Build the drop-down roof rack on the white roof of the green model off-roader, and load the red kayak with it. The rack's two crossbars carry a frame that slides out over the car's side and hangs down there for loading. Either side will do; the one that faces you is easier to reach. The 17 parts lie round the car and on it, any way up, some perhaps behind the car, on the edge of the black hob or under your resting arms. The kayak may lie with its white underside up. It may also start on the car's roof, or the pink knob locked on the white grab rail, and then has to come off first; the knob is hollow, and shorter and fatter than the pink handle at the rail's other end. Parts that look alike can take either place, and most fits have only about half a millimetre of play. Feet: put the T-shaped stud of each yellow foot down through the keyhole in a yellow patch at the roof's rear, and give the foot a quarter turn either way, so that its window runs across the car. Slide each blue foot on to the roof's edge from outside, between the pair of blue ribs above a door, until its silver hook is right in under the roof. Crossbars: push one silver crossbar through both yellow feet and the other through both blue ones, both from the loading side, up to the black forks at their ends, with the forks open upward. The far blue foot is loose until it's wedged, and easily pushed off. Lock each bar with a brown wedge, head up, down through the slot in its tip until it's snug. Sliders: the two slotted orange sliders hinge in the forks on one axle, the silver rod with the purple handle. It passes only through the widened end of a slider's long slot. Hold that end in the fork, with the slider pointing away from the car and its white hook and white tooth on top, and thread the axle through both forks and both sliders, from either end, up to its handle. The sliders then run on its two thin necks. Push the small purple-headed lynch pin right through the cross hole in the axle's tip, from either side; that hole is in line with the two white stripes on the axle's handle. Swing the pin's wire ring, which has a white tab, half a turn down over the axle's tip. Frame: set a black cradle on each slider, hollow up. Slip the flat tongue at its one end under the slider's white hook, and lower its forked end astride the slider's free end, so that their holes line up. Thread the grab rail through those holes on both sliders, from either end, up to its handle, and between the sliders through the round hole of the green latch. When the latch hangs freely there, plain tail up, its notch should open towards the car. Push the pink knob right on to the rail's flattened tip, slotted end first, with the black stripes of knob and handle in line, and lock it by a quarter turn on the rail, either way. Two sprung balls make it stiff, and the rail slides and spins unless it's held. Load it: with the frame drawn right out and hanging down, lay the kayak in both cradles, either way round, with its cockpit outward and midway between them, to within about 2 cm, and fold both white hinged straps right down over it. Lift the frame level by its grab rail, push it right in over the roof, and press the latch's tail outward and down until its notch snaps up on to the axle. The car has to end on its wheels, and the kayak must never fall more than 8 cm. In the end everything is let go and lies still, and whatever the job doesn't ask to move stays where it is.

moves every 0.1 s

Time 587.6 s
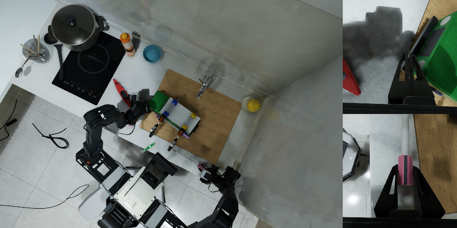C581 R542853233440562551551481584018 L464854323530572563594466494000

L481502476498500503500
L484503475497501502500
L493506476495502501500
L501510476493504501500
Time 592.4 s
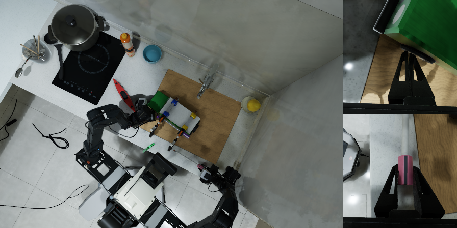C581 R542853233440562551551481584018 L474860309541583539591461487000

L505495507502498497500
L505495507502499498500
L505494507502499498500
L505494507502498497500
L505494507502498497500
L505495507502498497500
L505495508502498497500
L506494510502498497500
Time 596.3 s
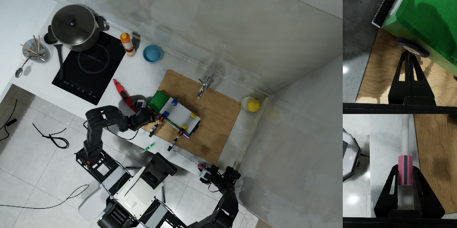C581 R542853233440562551551481584018 L474858308543580543590458488000

L497502494
L498502496
L499501498
L499501498
hold
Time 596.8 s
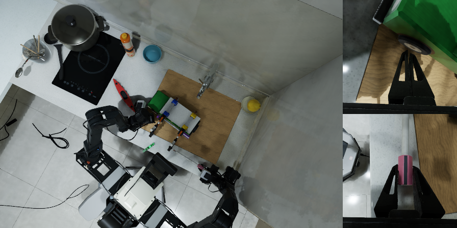C581 R542853233440562551551481584018 L474858307543580542590458488000

hold
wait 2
R497500497500503499490 L494493494
R494500495499505498490 L489485487500500501500
R491499492499504498490 L486477491503504507540
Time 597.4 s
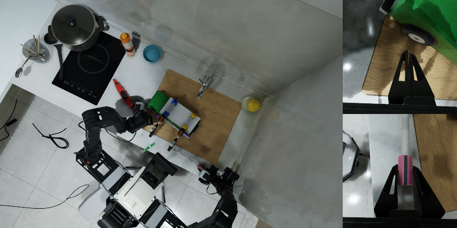C581 R541853232444563553555481581018 L470856303539582541592462487006

R492498492499504497490 L487473499506508512540
R495499494499503498490 L492472507507509513540
R497498497 L494475509506509513540
L495479507505511512540
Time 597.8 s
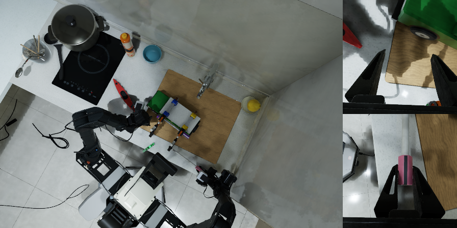C581 R539853230446565554557481580018 L465848304527586543595484472069

L496482504505513511532
L498486500504515509515
L500489496502517508505
L501491494501517507500
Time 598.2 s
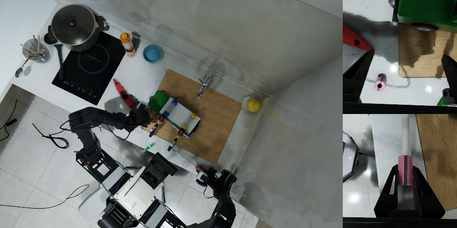C581 R539853230447565554557481580018 L464843303524588541587499451092

L502491493501517507500
L502492493501518506500
L502493493501518506500
L501493493501517506500
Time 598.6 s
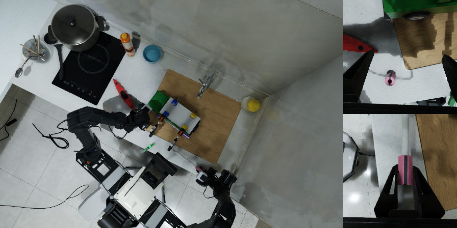C581 R539853230447565554557481580018 L464841300525590536571508430092

L501493493501518505500
L501492493501518505500
L500492493502518505500
L500492493502518505500
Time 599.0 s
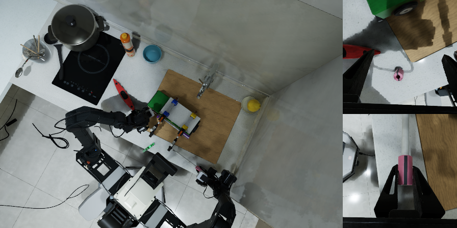C581 R539853230447565554557481580018 L463839297526591531549515414092

L499493492501518505500
L500492492501518504500
L499492493501518504500
L499492493501519504500
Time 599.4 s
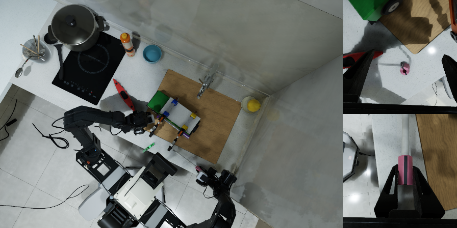C581 R539853230447565554557481580018 L462836294527593525522519404092

L499493493501518504500
L499494492501518504500
L498495491501519504500
L499497490501519504500
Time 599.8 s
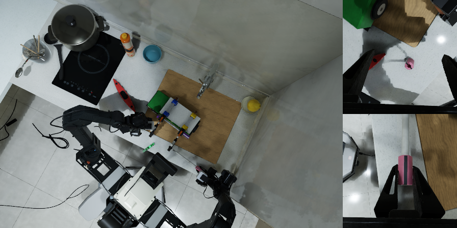C581 R539853230447565554557481580018 L461835290526594520498521402092

L499499489501518505500
L499500488500518505500
L499500488500519505500
L498500488500519505500
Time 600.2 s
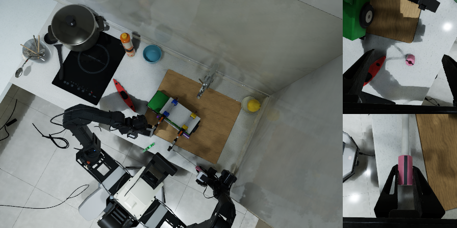C581 R539853230447565554557481580018 L460834285524596513467521408092

L498500488500519505500
L498500488500519504500
L499500488500519504500
L498500489500520504500
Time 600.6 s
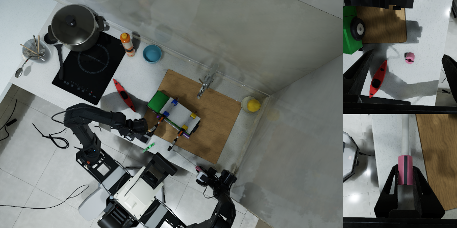C581 R539853230447565554557481580018 L459834281521598507442518420092

L498500489500520504500
L497500489500519504500
L497499489499519504500
L496499490499519504500
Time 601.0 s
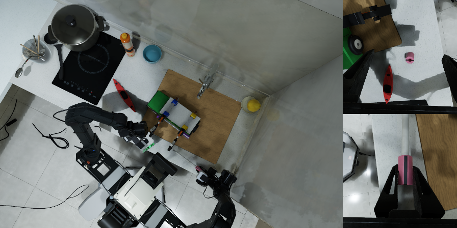C581 R539853230447565554557481580018 L457834276517599502422514440092

L496499490500519503500
L496499490500519503500
L497499490500520503500
L499499490500520502500
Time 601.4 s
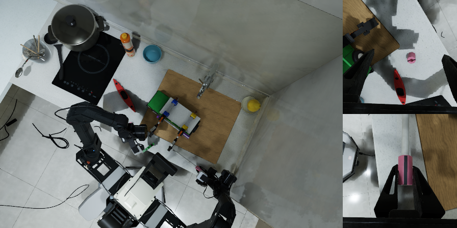C581 R539853230447565554557481580018 L455833273513599498407511464092

L500499490499520502500
L511498488500519499500
L522498487501518496500
L531500485501515494500
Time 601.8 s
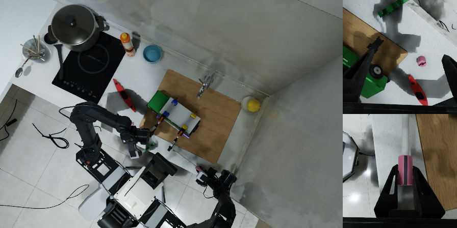C581 R539853230447565554557481580018 L459832268514599495401514489092

L537501484500511492500
L537501483500511492500
L536501483501510492500
L537502483502509493500
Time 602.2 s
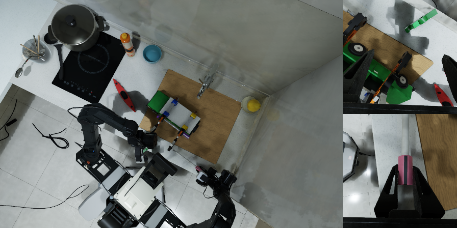C581 R539853230447565554557481580018 L471832263524597493403524502092

L537503482502509493500
L525503488501506495500
L524504488501505496500
L528504487501506495500
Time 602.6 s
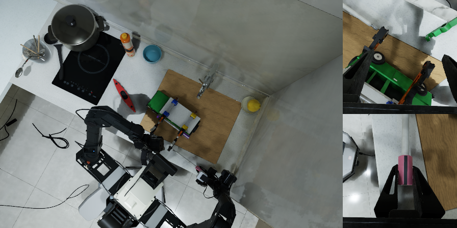C581 R539853230447565554557481580018 L483832257531595491406532513092

L531504486501505494500
L524506488502505496500
L515504492501503498500
L513503495501502498500
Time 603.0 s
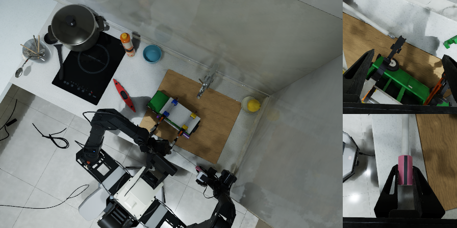C581 R539853230447565554557481580018 L490834253535593491409536518092

L514502497
L514502497500501498500
L513502498500501498500
L511502498501501498500
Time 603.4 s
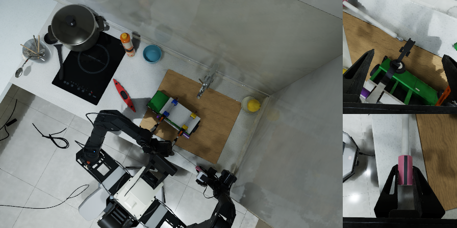C581 R539853230447565554557481580018 L495834252538592490410539520092

L510502499
L510502499500500498500
L510502499
L507502500
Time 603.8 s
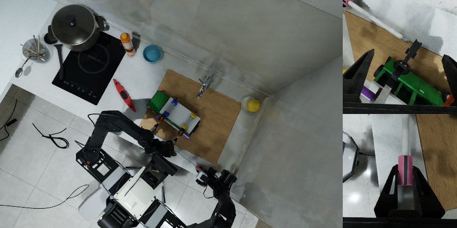C581 R539853230447565554557481580018 L498834252540591490411541520092

L504501500
L503501500
L503501501
L502501501
L502500501
hold
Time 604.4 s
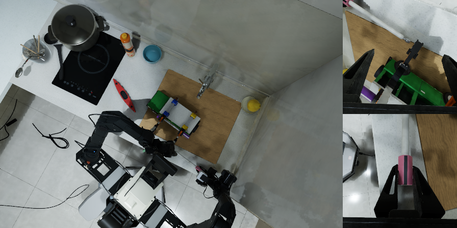C581 R539853230447565554557481580018 L499834251540591490411541520092

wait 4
R499501501501499501490
R497502501502499502490
R496502502502499502490
R495504500501499503490
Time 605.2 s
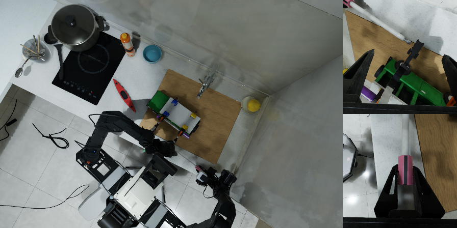C581 R539853231445563555557479580018 L499834252540591491411541520092

R496503500
R498503499
hold
hold
hold
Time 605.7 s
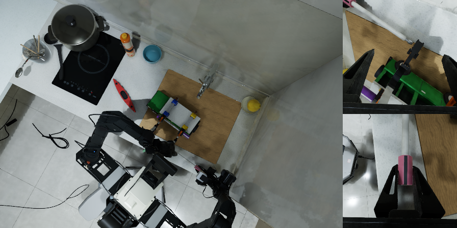C581 R538853231444562555557480580018 L499834252540591491411541520092

hold
hold
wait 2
R499499501500501499490
R498499502
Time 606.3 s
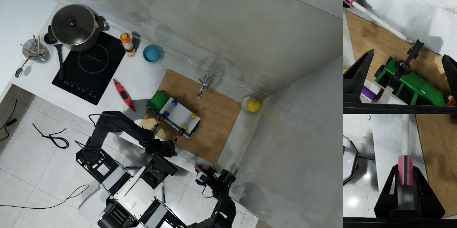C581 R537853231444562555557480580018 L499834252540591491411541520092

R496500503
R496500503
R496500503
R496500502
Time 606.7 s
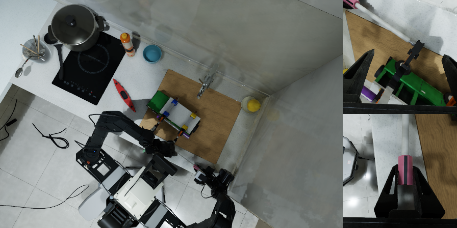C581 R536854232445562555557480580018 L499834252540591491411541520092

R496500503
R496499503
R498499502
hold
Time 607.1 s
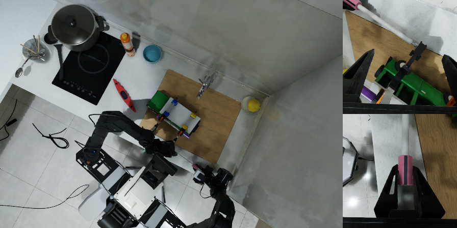C581 R535853233444562555557480580018 L499834252540591491411541520092

hold
hold
R498500502
R496500503
R495500503
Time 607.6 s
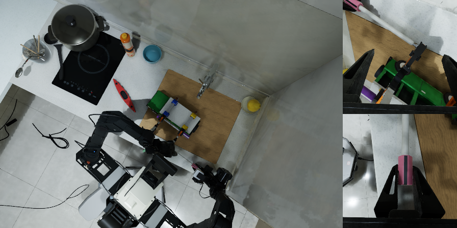C581 R534853234445562556557480579018 L499834252540591491411541520092

R495500503
R495500503
R495500503
R497501502
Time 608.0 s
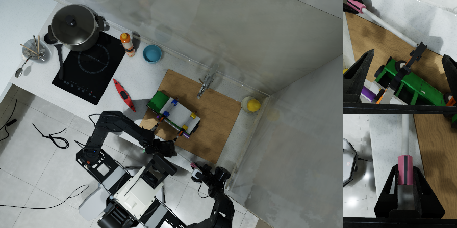C581 R532853235445562556557480579018 L499834252540591491411541520092

hold
hold
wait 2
R498500501
R496500503
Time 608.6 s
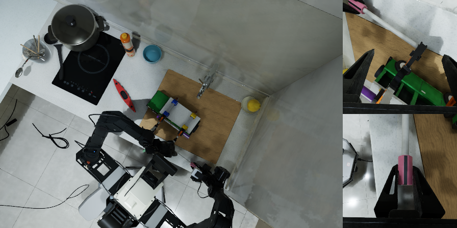C581 R532853235445562556557480579018 L499834252540591491411541520092

R495500503
R495500503
R496500503
R496500503
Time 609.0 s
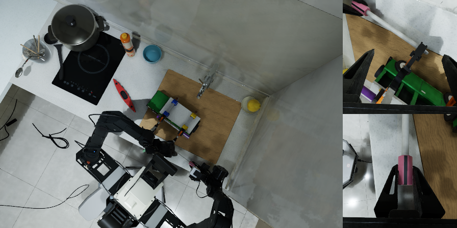C581 R530853236445562556557480579018 L499834252540591491411541520092

R496500503
R495500503
R497500502
hold
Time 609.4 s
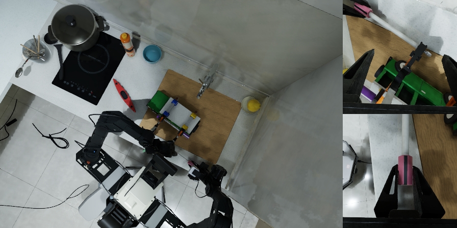C581 R529853237445562556557480579018 L499834252540591491411541520092

hold
hold
L485504499495498504460
L470508499490496508460
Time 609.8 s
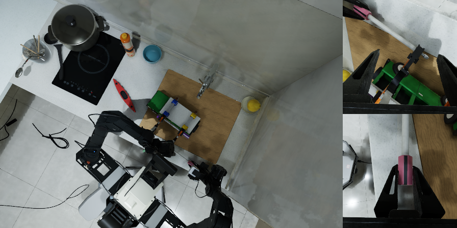C581 R529853237445562556557480579018 L496835251537592486410539516068

L473506502493497507460
L475504503494494507477
L472506500490490509490
L474508501492487511500
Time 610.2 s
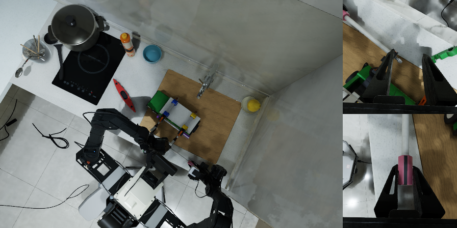C581 R529853237445562556557480579018 L486838251528594479404529501036

L481507503494485510500
L487506501495485509500
L488508502497484509500
L490508501497484509500
